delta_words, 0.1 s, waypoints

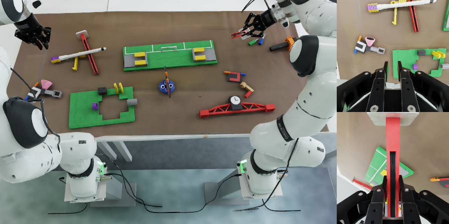R 379 952 888, -68 74 2, 46 45 -77, 19. L -515 770 653, 0 100 0, 100 0 9, 21. Camera 1089, -1 91 42, 100 1 0

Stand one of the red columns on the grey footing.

R left 75 up 6 near 20 tipnear 17 cw 10 tipleft 20 close 19 L near 1 tipaway 0 open 1
